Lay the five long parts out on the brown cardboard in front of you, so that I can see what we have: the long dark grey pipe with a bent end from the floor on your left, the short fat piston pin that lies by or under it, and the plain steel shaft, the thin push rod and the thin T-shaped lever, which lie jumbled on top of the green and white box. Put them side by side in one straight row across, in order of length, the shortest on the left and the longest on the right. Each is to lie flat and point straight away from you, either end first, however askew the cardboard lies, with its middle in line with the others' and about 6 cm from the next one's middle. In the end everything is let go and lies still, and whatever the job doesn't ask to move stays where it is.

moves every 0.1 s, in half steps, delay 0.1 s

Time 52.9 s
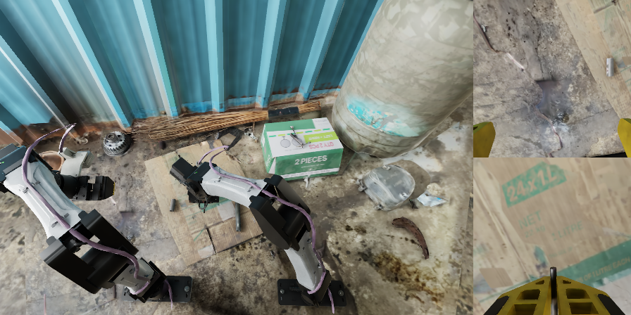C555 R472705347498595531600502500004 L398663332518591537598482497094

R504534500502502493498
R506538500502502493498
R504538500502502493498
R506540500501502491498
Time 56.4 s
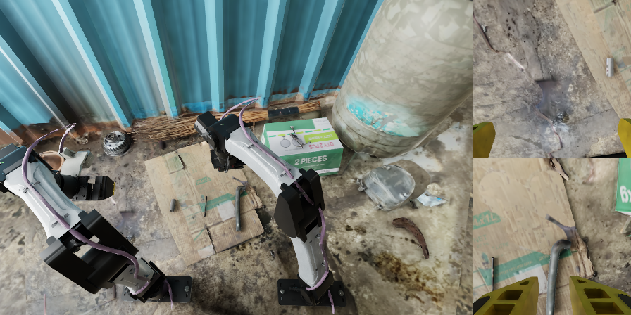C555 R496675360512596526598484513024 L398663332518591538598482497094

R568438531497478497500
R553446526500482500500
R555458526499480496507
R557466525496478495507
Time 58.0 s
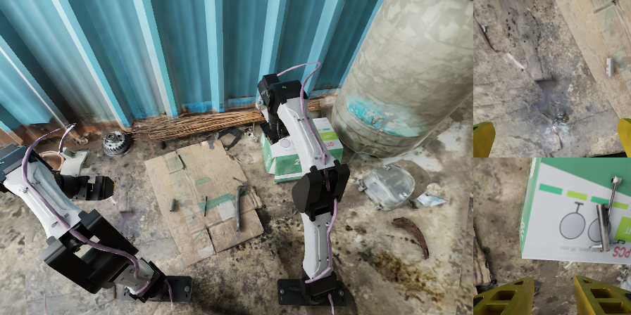C555 R537663381521595524588471538031 L398663332518591538598482497094

R568504548496480491500
R558504537497484493500
R557516531495486493500
R550526530496488495500
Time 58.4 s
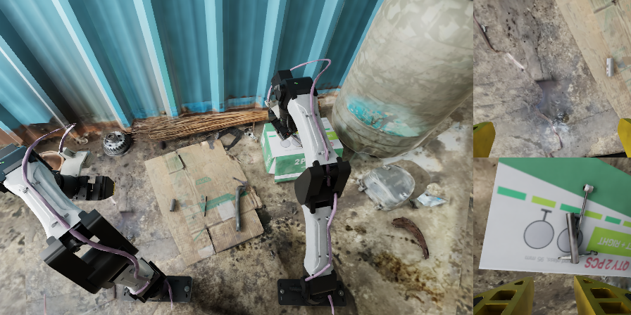C555 R547664387524594523584468544031 L398663332518591538598482497094

R551532536499488498500
R542530535500492500500
R528538528500492500500
R509540522499494503500
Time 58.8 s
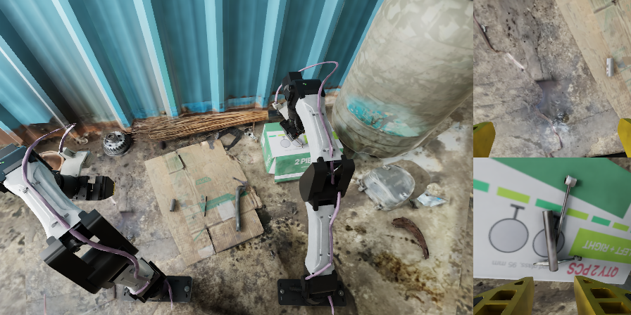C555 R555669390526594521582467547031 L398663332518591538598482497094

R498540518499494503500
R497526519503494503500
R496524517504496505500
R497518514504496505500
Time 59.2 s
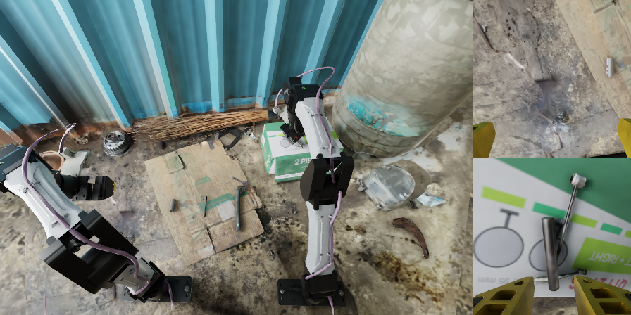C555 R556675390527595519581468549031 L398663332518591538598482497094

R497510514504496505500
R498508512504496505500
R497510510504496505500
R498514507
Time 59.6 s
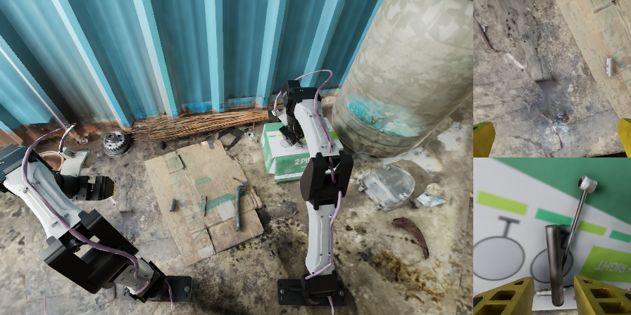C555 R556678391527595518581468550031 L398663332518591538598482497094

R497504510504498505500
R498494512504498505500
R498494512504498505500
R498494512504498505500
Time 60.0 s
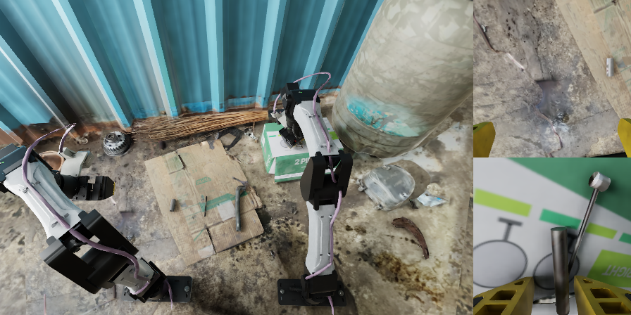C555 R556680391527595517580468550031 L398663332518591538598482497094

R497496510504498505500
R497496510504498505500
R497496510504498505500
R499496509504498505500
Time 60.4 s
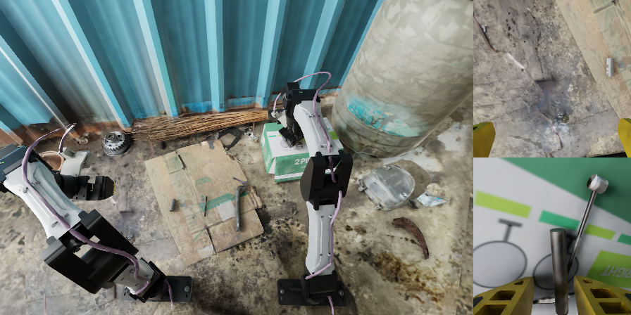C555 R556680391526595518580468550031 L398663332518591538598482497094

R498498507
hold
hold
hold
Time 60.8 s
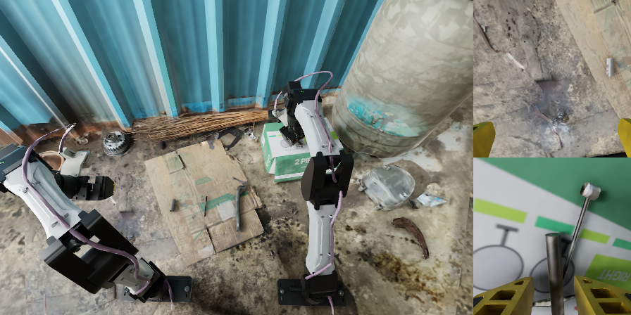C555 R556679392525595520581469550031 L398663332518591538598482497094

hold
hold
R499500498500500500469
R499500496500500500469
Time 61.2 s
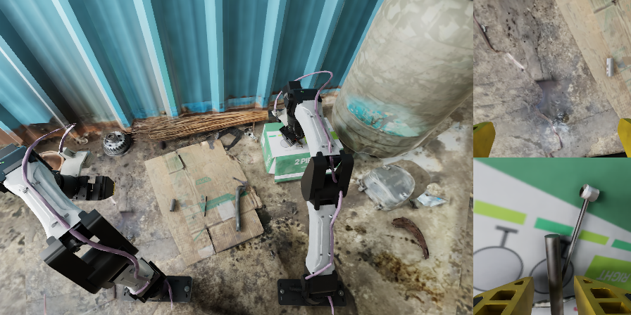C555 R556679392525595520581469550022 L398663332518591538598482497094

R499500496500500500488
R500500496497500499492
R500500494497500499492
R500500494497500499492
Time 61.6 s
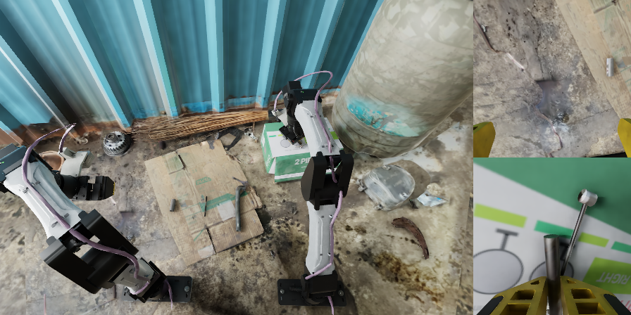C555 R556680393524595520581469550010 L398663332518591538598482497094

R500490494
R500478494
R500444494504500500492
R498414501513500499492
R498434501511500500492
R499464498
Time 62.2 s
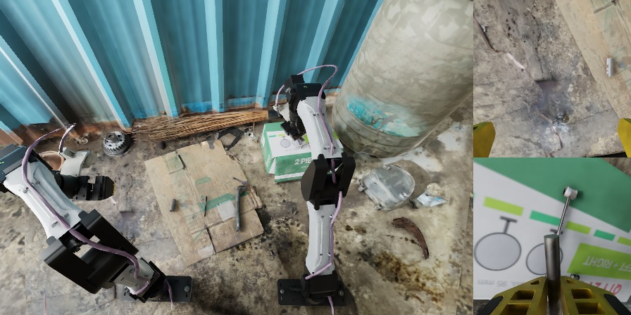C555 R556671393524594524581467549010 L398663332518591538598482497094

R502496495
hold
hold
R499500503
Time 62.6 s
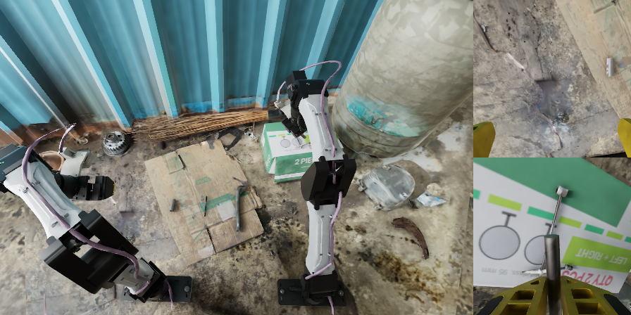C555 R556668392524594524581467549010 L398663332518591538598482497094

R498498505
R500498506
R500498506
R501502504
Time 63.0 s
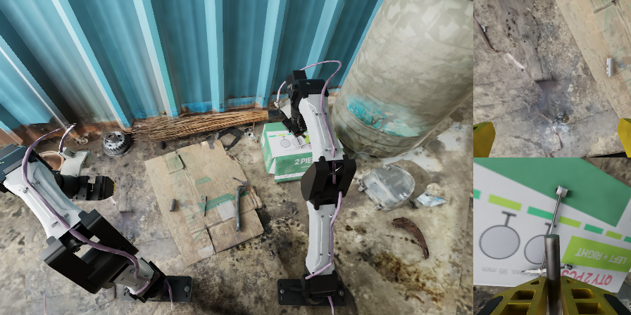C555 R556668392524594525581467549010 L398663332518591538598482497094

R501504502
R502504499
R502504499
hold
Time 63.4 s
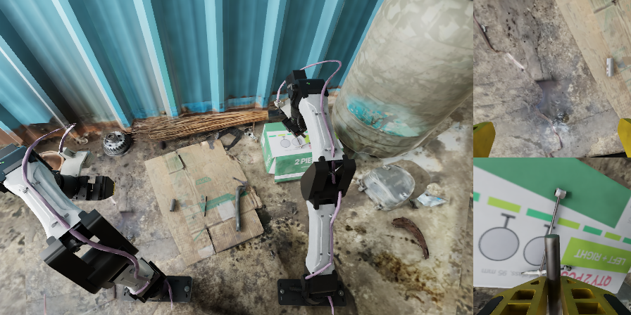C555 R556668392524594525581467549010 L398663332518591538598482497094

hold
R481500490
R464498480500502500492
R440492468501506504492
R420474461506508509492
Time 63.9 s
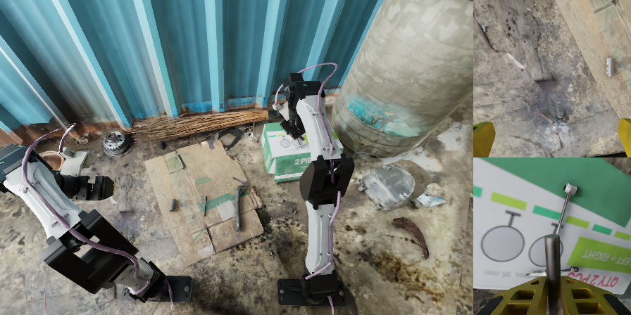C555 R554672390525595521580468550009 L398663332518591538598482497094

R416456456513512510492
R418446451513516512492
R421450447511520513492
R421460447510522513492
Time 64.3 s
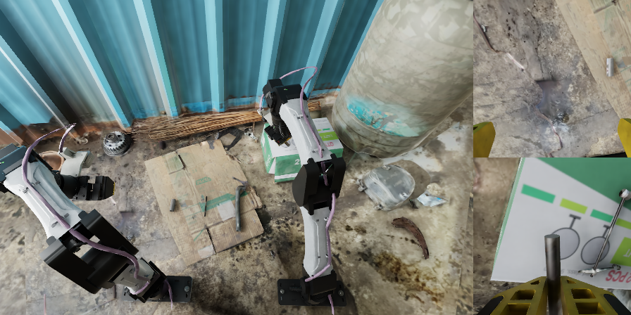C555 R540671385523595520582469549009 L398663332518591538598482497094

R446470457507520512492
R447474452505520513492
R442472452505520513492
R429468446506520515492
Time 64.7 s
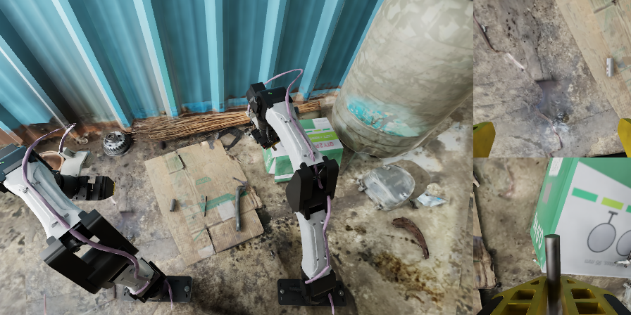C555 R529671380522596520586471542010 L398663332518591538598482497094

R441468454505516513492
R440472451504516516492
R441474448504518516492
R432476443504520516492
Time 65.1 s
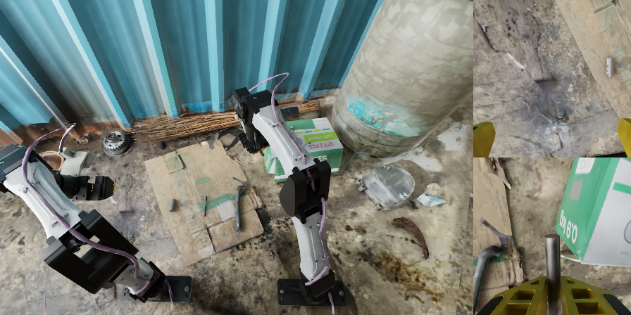C555 R519671374520596519589474538010 L398663332518591538598482497094

R446472455505516513492
R440474453504516516492
R440478453504520516492
R432482447504522516492
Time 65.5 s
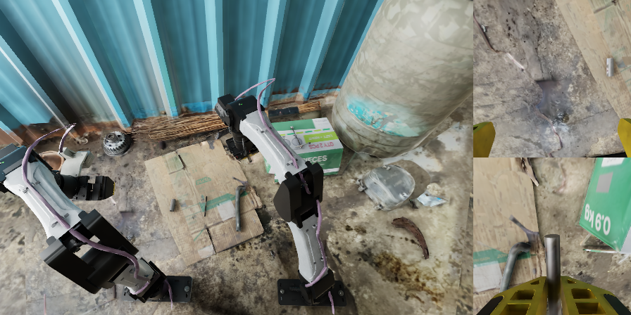C555 R508672368517597519592478533010 L398663332518591538598482497094

R448482456503518512492
R444488451501516513492
R443494454501518513492
R433500451500520515492
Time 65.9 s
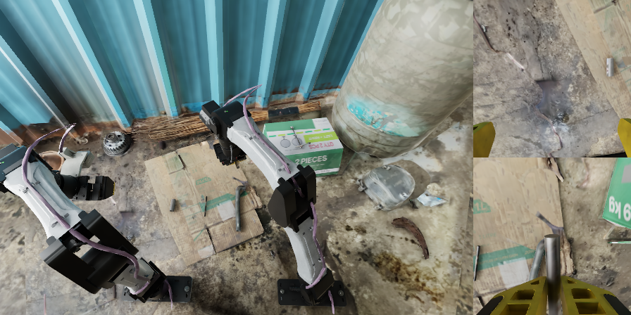C555 R498672363514597519594481527010 L398663332518591538598482497094

R450500460500516511492
R443508458498516512492
R440518461498520512492
R429526457499522513492
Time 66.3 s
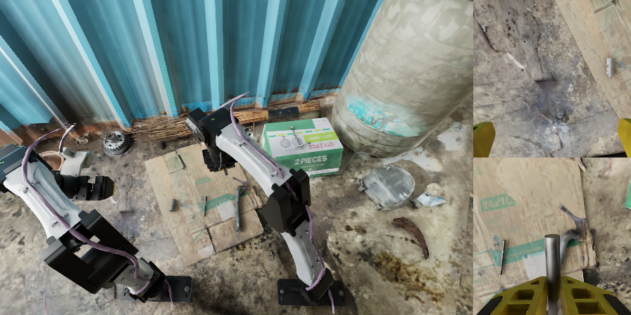C555 R489673357511598519597485521010 L398663332518591538598482497094

R444526466497516510492
R441532465497516510492
R440536468497518510492
R431544463496520512492
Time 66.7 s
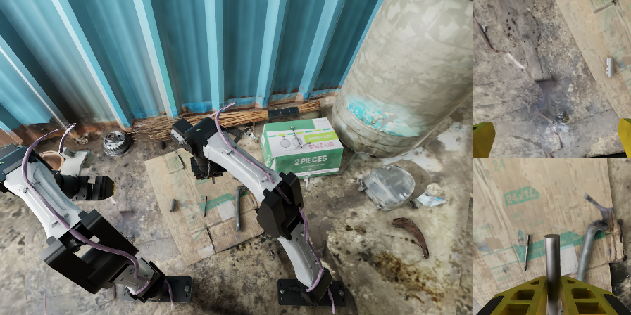C555 R480676351508598519598489516010 L398663332518591538598482497094

R445536470497516510492
R444542468495516510492
R446546472498518512492
R438556468498520512492
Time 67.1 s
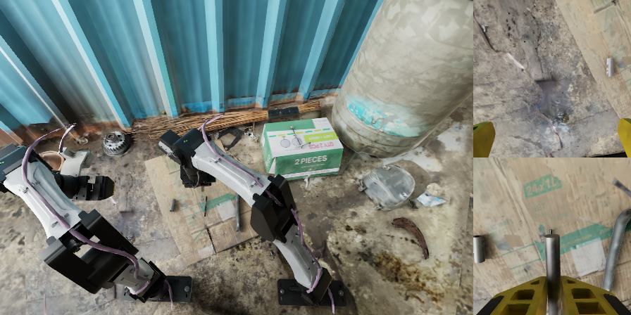C555 R471682346505598518599493510010 L398663332518591538598482497094

R451546474497516510492
R452554476497514510492
R455560479499512509492
R453570478499512509492
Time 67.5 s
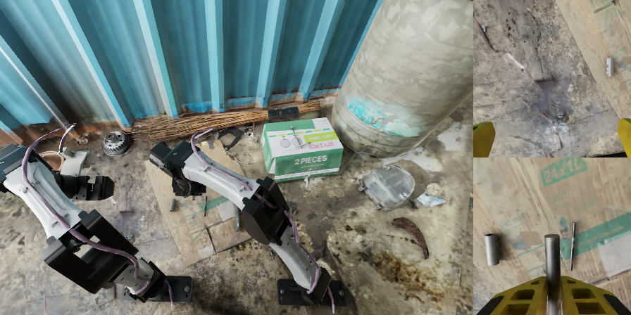C555 R464690342503598517600496504010 L398663332518591538598482497094

R460556481498510507492
R469556486498508507492
R480550493500506506492
R486550497500506504492
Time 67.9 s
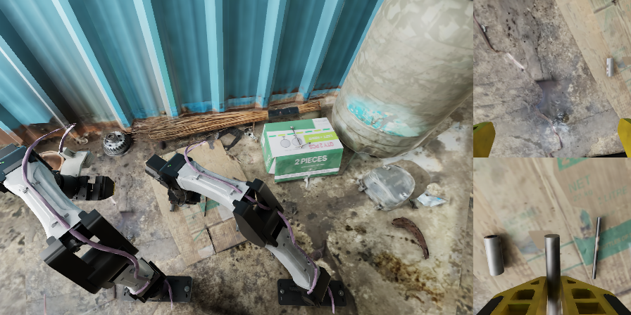C555 R459699340502599517600498501010 L398663332518591538598482497094

R486544497
R485538495
R489532494
R493524492
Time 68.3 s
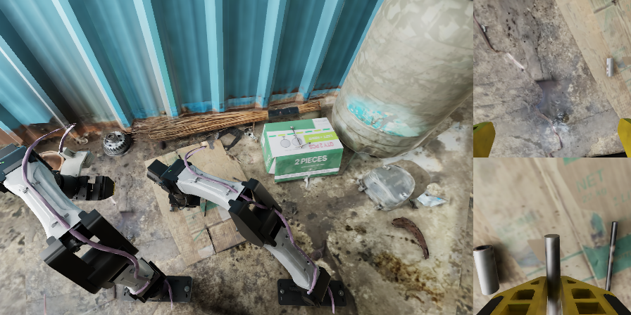C555 R458706340501599517600499499010 L398663332518591538598482497094

R493522492
R495522493
R497524493
R498528490
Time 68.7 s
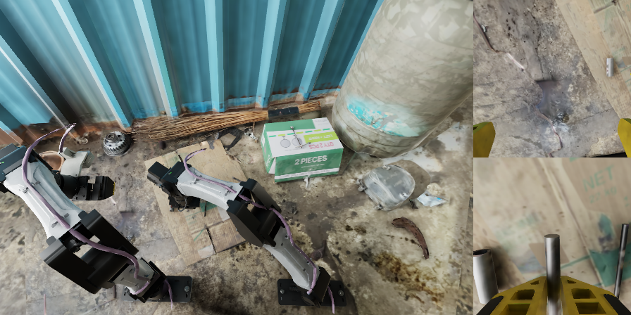C555 R458708340500598518600500499010 L398663332518591538598482497094

R498524490
R499518492
R497512493
R499508492
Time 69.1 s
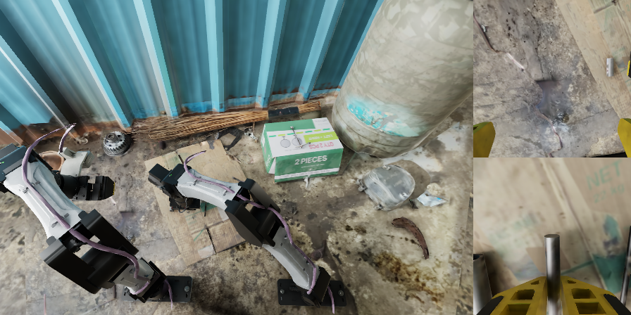C555 R458710340501598518600500499010 L398663332518591538598482497094

R499508492
R500508489
R501508491
R502506493
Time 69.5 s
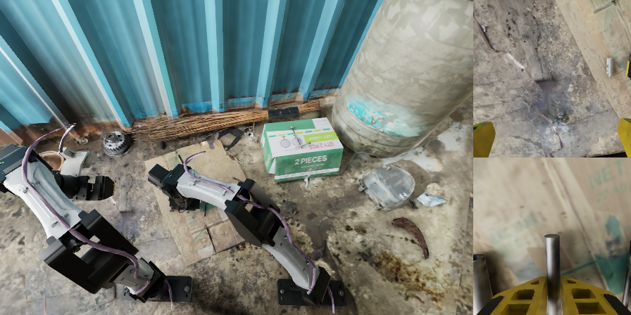C555 R457711340500598517600500498010 L398663332518591538598482497094

R500504496
hold
hold
hold
